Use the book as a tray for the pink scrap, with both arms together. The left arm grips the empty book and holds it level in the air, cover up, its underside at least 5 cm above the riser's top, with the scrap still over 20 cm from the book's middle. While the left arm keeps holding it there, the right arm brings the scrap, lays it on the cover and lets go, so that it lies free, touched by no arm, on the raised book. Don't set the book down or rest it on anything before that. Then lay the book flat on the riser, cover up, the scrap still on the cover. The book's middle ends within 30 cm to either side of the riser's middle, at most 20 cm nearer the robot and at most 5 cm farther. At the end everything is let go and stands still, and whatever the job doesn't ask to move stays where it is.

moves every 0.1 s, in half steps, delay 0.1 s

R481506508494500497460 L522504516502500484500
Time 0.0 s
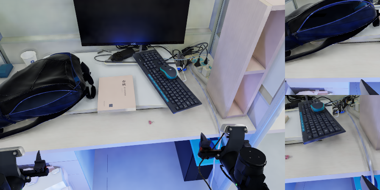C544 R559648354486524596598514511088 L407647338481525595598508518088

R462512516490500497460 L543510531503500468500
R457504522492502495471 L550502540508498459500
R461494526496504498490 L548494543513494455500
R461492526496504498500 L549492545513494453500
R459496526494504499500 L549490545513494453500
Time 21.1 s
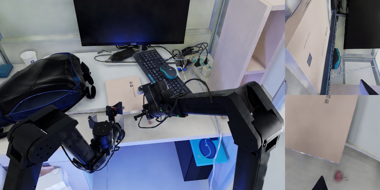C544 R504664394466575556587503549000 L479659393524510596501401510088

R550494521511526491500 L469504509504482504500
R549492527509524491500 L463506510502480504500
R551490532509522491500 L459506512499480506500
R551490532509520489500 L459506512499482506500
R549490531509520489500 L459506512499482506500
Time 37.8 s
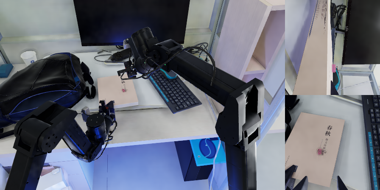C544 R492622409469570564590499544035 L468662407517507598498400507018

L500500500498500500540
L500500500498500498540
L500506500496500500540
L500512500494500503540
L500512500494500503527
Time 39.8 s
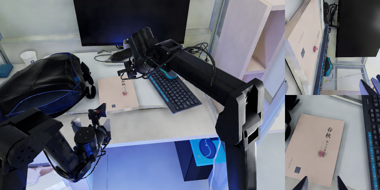C544 R492622409469570564590499544035 L465653386518506598496400506087

L498506500
L498506500
L498504500
L500504500
L500504500
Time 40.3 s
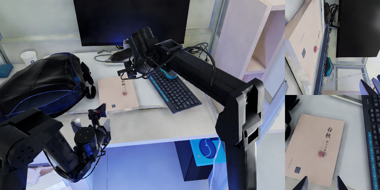C544 R492622409469570564590499544035 L465653386518506598497400507087

hold
hold
hold
hold
hold
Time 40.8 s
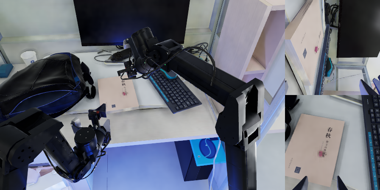C544 R492622409469570564590499544035 L465654386517506598497400507087

hold
hold
hold
hold
hold
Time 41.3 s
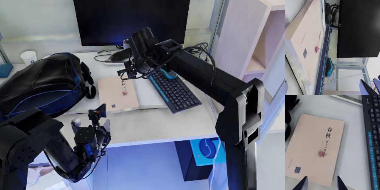C544 R492622409469570564590499544035 L465654386517506598497400507087

done
